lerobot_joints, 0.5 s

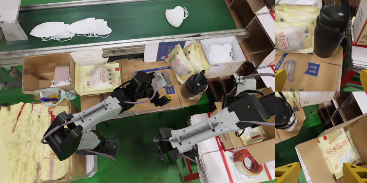R joints -70 63 90 -88 -23 -57, 131 -367 333, 53 -29 -79, -18 -96 23, 52. L joints -46 75 45 2 17 10, 245 -121 206, 39 -81 -45, -91 -42 -4, 93. Camera -117 -5 967, 41 1 -91, 2 -100 0
{"right_j1.pos": -69.7, "right_j2.pos": 62.9, "right_j3.pos": 90.2, "right_j4.pos": -87.6, "right_j5.pos": -23.1, "right_j6.pos": -56.9, "right_grip.pos": 55, "left_j1.pos": -45.8, "left_j2.pos": 74.6, "left_j3.pos": 45.4, "left_j4.pos": 1.6, "left_j5.pos": 16.7, "left_j6.pos": 10.4, "left_grip.pos": 99}

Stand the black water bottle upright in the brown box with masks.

{"right_j1.pos": -69.7, "right_j2.pos": 62.9, "right_j3.pos": 90.2, "right_j4.pos": -87.6, "right_j5.pos": -23.1, "right_j6.pos": -56.9, "right_grip.pos": 55, "left_j1.pos": -50.6, "left_j2.pos": 86.6, "left_j3.pos": 55.7, "left_j4.pos": 7.3, "left_j5.pos": 15.9, "left_j6.pos": 16.0, "left_grip.pos": 100}
